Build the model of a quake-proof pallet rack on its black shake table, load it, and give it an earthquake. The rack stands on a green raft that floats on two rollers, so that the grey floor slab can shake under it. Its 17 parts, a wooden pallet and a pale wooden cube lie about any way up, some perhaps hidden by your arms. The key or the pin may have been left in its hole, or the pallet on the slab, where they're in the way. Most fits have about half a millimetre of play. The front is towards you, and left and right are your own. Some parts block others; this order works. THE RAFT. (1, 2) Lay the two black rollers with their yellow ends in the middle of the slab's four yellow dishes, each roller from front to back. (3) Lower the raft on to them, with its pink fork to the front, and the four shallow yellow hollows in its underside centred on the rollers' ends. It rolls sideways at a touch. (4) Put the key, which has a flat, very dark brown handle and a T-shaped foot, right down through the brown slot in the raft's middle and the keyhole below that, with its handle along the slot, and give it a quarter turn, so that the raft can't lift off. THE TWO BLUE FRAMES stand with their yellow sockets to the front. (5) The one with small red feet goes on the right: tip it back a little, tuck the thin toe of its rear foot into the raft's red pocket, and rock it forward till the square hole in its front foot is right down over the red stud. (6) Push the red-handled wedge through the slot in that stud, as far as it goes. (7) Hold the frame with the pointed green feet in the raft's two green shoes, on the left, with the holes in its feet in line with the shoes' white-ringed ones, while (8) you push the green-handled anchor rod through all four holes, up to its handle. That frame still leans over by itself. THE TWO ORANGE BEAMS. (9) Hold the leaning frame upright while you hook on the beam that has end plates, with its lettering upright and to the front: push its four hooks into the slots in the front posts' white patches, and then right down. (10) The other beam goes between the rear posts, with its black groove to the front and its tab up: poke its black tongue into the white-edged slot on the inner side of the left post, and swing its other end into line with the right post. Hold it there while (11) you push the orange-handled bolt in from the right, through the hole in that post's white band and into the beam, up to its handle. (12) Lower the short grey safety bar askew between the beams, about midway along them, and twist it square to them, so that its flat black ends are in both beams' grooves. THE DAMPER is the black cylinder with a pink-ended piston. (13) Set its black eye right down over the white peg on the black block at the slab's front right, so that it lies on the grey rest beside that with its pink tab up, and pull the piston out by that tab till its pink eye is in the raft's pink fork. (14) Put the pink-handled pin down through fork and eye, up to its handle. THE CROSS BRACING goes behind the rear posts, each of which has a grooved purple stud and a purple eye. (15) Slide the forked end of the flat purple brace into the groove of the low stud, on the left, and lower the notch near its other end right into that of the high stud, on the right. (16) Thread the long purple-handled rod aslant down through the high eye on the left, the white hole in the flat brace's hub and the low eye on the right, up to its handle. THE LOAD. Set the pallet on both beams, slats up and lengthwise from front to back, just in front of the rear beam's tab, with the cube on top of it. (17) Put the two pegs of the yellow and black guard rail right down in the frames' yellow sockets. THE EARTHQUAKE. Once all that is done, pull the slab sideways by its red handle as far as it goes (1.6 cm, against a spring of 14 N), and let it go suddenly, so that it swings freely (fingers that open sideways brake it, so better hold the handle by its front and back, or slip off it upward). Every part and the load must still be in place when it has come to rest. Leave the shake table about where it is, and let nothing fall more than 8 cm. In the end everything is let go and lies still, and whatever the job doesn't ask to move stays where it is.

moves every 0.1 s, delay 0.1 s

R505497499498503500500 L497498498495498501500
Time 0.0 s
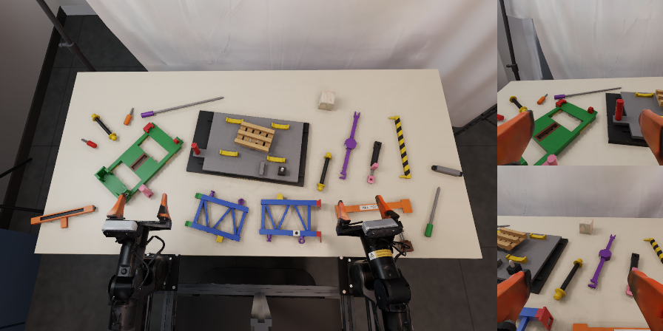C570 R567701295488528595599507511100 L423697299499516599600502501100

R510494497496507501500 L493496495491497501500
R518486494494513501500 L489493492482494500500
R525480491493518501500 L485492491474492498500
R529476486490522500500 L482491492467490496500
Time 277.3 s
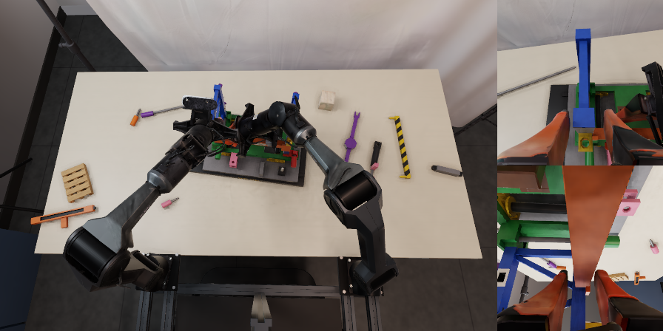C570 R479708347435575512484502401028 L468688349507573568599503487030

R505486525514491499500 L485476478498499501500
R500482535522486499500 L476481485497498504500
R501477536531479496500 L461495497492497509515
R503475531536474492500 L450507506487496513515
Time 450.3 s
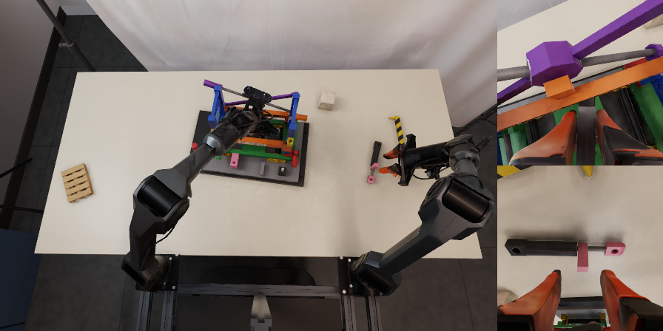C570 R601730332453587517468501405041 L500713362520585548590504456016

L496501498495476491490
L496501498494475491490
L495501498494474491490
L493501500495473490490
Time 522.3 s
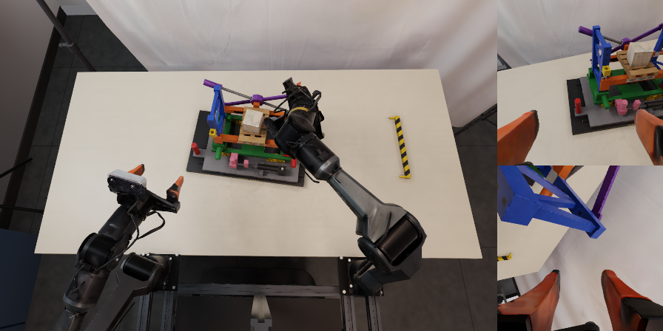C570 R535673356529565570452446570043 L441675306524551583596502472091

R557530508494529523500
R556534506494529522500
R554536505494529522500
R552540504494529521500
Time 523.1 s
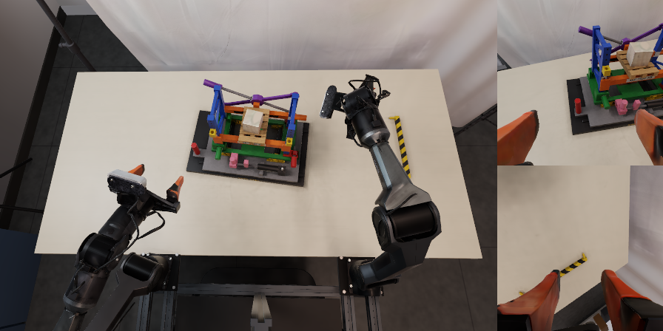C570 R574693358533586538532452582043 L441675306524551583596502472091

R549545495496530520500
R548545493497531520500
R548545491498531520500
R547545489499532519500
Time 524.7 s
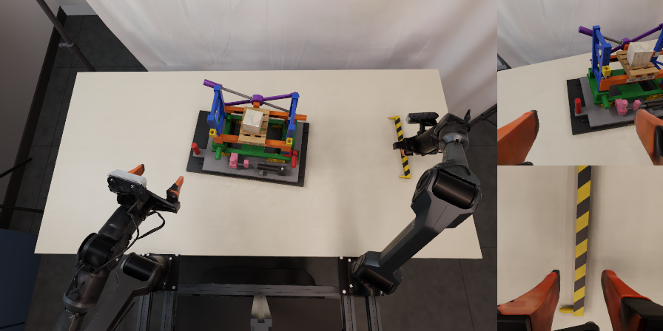C570 R624734344502599512600498502043 L441675306524551583596502472091

R500504501
R500504501
R500503501
R500503501
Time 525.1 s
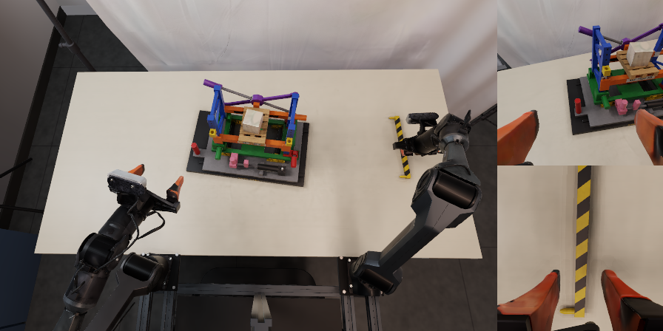C570 R624734344501599512600499501043 L441675306524551583596502472091

R500502500
hold
hold
hold
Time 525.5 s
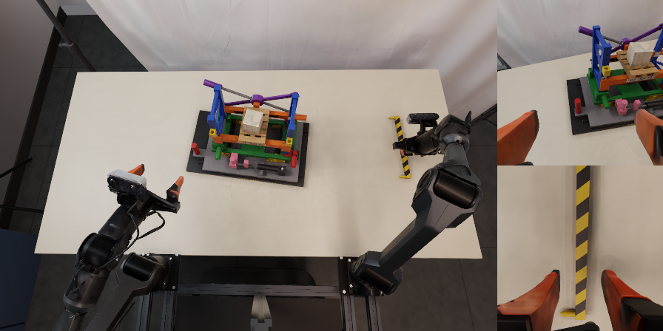C570 R624735344500599513600500500043 L441675306524551583596502472091

hold
R500507501
R501515502500499500500
R500522503
R499524504
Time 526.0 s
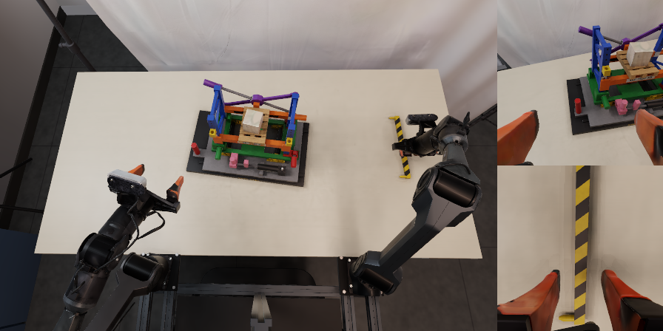C570 R624736344500599513600500500043 L441675306524551583596502472091

R500520504
R500516504500501500500
R499509504
R498504503
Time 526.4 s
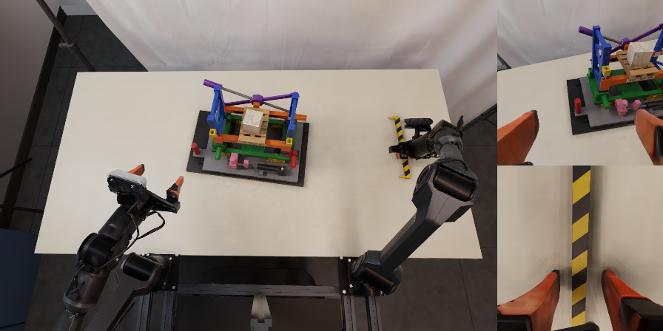C570 R625744345500599512600500500043 L441675306524551583596502472091

R498500503
R498498503
R498499503501500500460
R498499503501500500460
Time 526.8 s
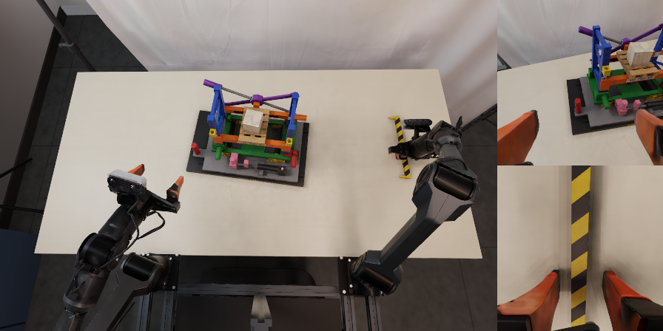C570 R625745345500599512600500500036 L441675306524551583596502472091

R498499502500500500473
R499499501500500500488
R499499501500500500488
R500499500500500500488
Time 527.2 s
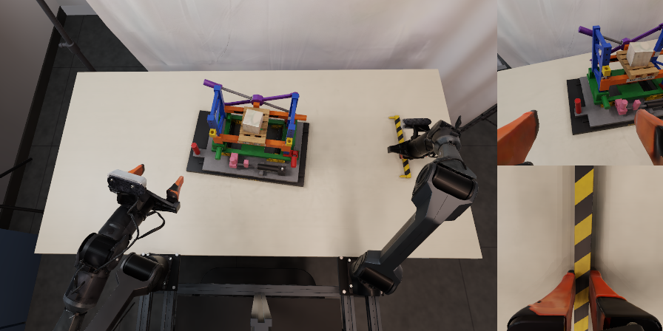C570 R624745345500599513600500500014 L441675306524551583596502472091

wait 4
R502486500
R504473500500500499490
R498460501502501500490
R492452502503501501490
R476450497504503504490
R460450493505504507490
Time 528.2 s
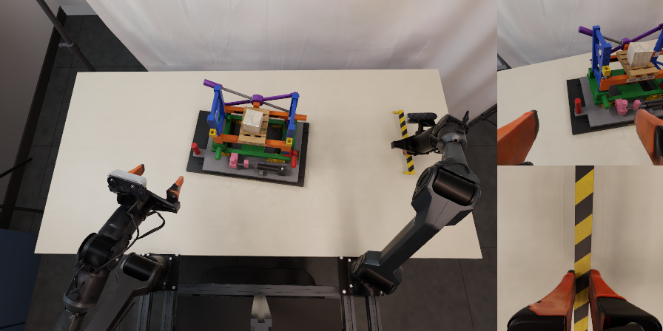C570 R623737346499599514600501499014 L441675306524551583596502472091

R445451491507504510490
R436453490508504513490
R431455490508503514490
R429457489508502514490
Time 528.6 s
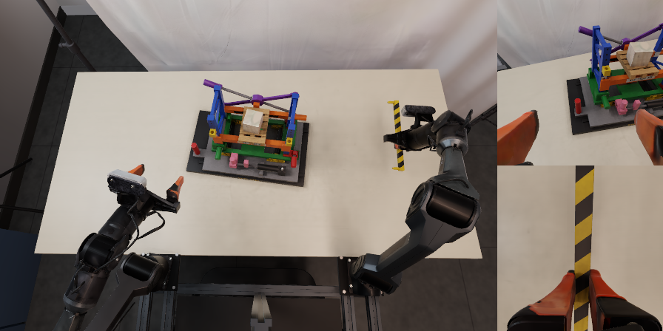C570 R609720344492597522599509495014 L441675306524551583596502472091

R428460487508501515490
R427462485508500515490
R427465483507499516490
R426466481506498516490
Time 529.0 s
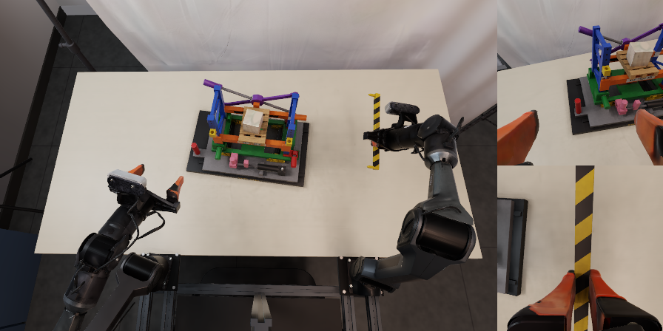C570 R583706340476592532596527496014 L441675306524551583596502472091

R427467478505496517490
R427468476505495517490
R428469472504494518490
R428469470503494518490
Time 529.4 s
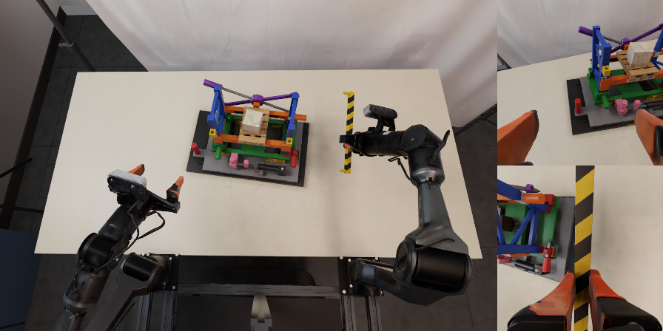C570 R562696335461585536591542500014 L441675306524551583596502472091

R430469467503494519490 L504500502500498494460
R432469466502493519490 L509500503500497488460
R435469464501493519490 L519501506500496478465
R437469463501492519490 L525501508500496472484
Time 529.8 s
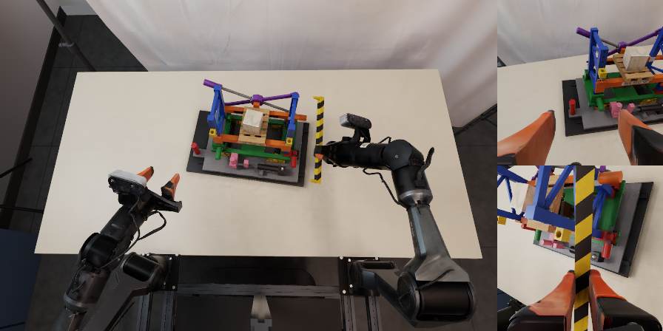C570 R537685323440572535579561509014 L444675307527549583596493473052

R439468460500492520490 L533496509499497464495
R441467458499491520490 L537492508498498458500
R444466457497491520490 L539487506496499454500
R446466456495491520490 L539485504494501452500
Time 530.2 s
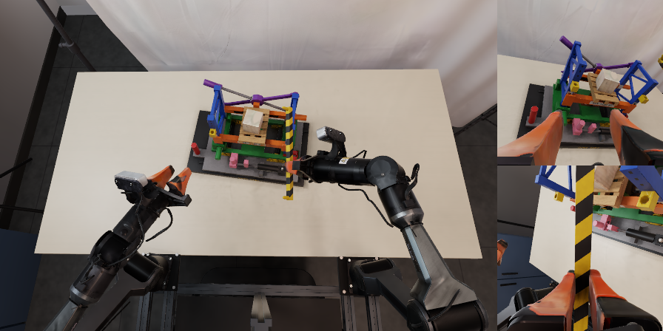C570 R516676310423558526563576516014 L454673309542535584586455476042

R448465455493492521490 L538482500492503450500
R450463455492492521490 L536481497491505450500
R454465461490494520490 L531481494489507451500
R458467468490495518490 L528481491488509452500
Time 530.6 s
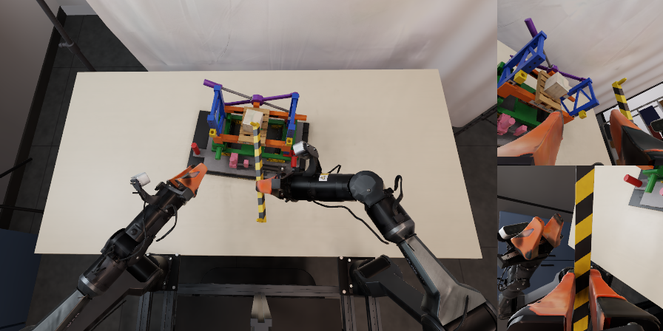C570 R498665295410542512543589515014 L467667308560513579547415478042

R465472475490497515490 L524483489487511456500
R471476480491498512490 L522485487488512461500
R479485488493500508490 L518488488490512469500
R485492493494501505490 L516490490491511474500
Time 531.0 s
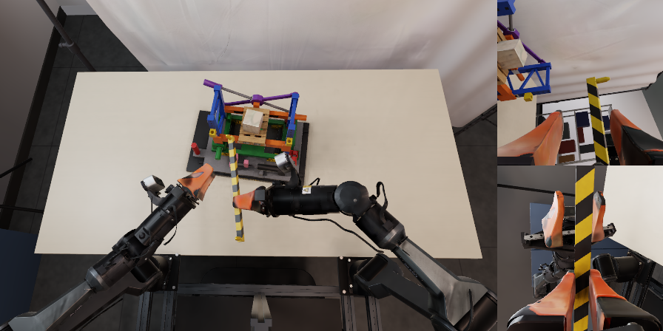C570 R487658285404528503528596506014 L474660304569491571498401489042

R491496499497501503490 L510491496493507481500
R495498502 L507492500496505487500
R497499503 L503495502499502493500
R498499503 L502499502
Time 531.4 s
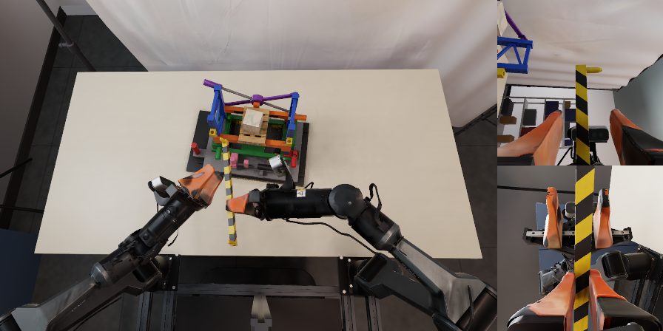C570 R485657283403525502525597502014 L477656302572480567475403498042

R499499503 L502502502
R499499503 L502504502
R499499502 L501504502
R499499501 L501504502
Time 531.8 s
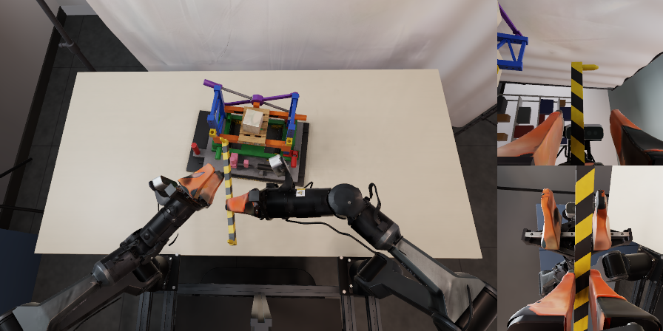C570 R484657283403525503525597501014 L477655302572478566473404497042

L501503501
L501502501
hold
hold
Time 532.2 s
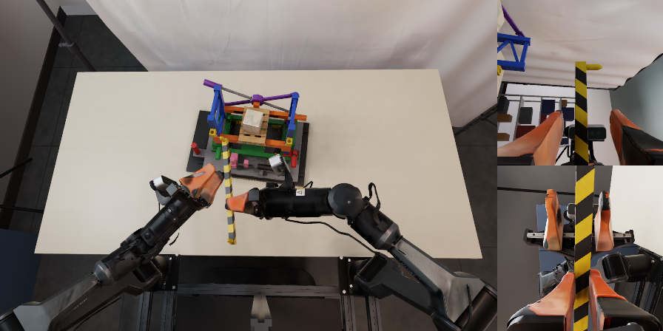C570 R484657284403525503525597502014 L478656302572479566474404498042

hold
hold
L504497503
L508494507
L512492510501501499500
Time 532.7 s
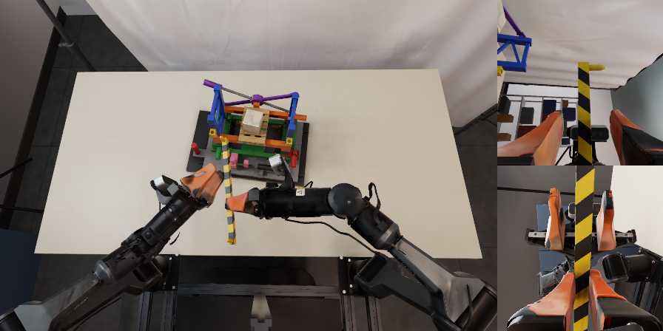C570 R484656284403525503525597502014 L478657303572480566475403498042

L513491511
L513491512
L512490514
L510493512
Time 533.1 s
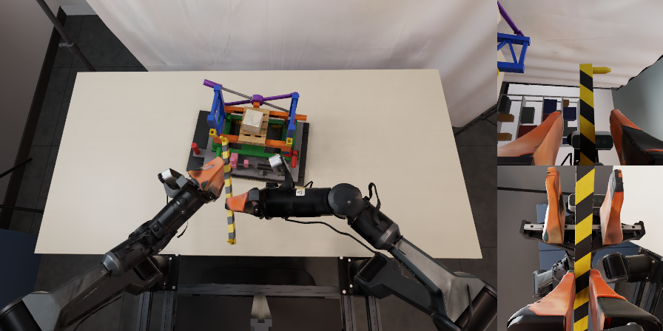C570 R484656284403525503525597502014 L482656306573480566475403498042

L509496508499500499500
L505497504
L502497503
L501496501
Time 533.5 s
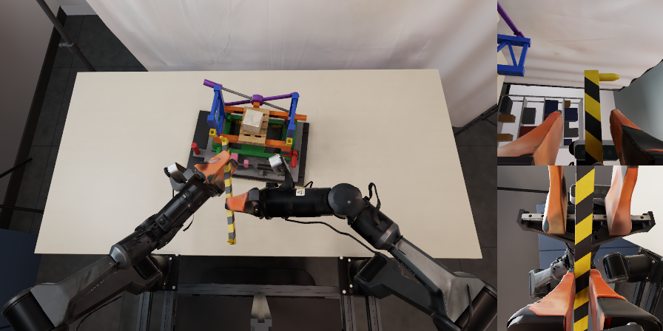C570 R484656284403525503525597502014 L485656310573481566476403499042

L501497501
L501497501500500499460
L501497501500500499460
L501497500500500499473
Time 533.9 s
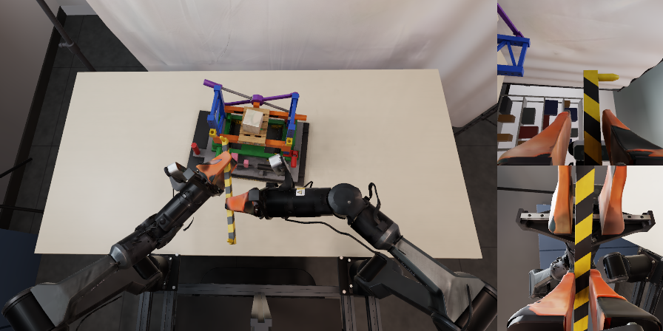C570 R484657284403525503525597502014 L485656310572480566475403498020

L501500500499500500487
L501500500500500500487
L501500500500500500487
hold
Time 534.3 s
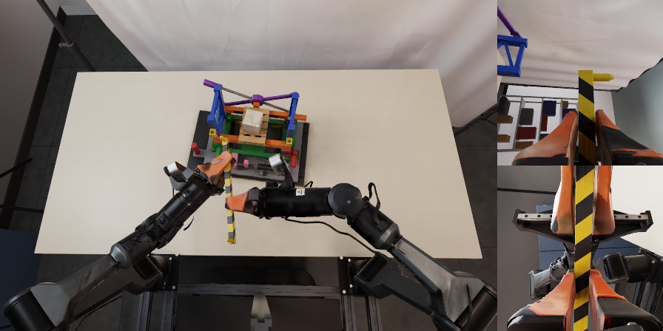C570 R484657284403525504525597502014 L485655310572480566474403498013

hold
hold
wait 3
R500500500500500500514
R500500500500500500514
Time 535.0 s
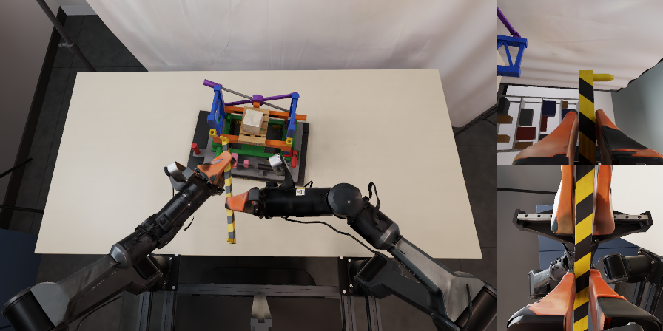C570 R484657284403525504525597502015 L485655310572480566474403498013

R501500500500500500511
hold
L498499500
L498499500
L498499500
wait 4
R508500498
R516499496
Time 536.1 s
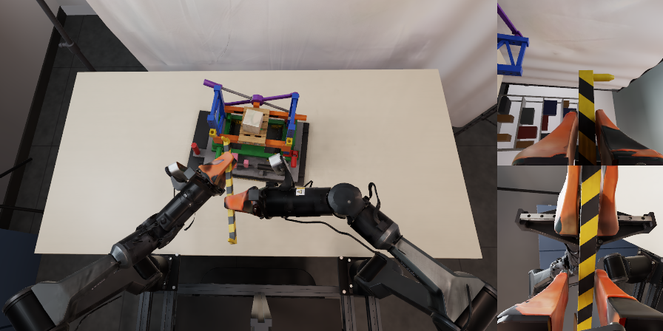C570 R484656284403525504525597503026 L486656310572480566475403499013

R525497495
R530496495
R532501499502500496500
R532506502505502493500
